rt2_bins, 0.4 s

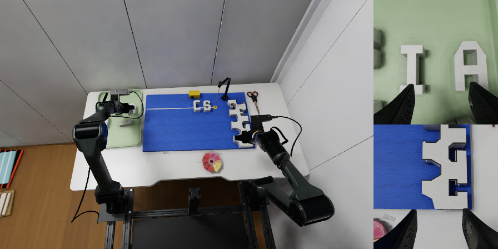R 230 -298 175, 49 0 -87, 0 -100 0, 46. L 479 331 80, 52 1 -85, 1 -100 -1, 51. Camera -169 14 1057, 47 -3 -88, -6 -100 0

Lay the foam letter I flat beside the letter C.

0 128 128 128 128 128 128 138 128 140 125 128 131 129 122
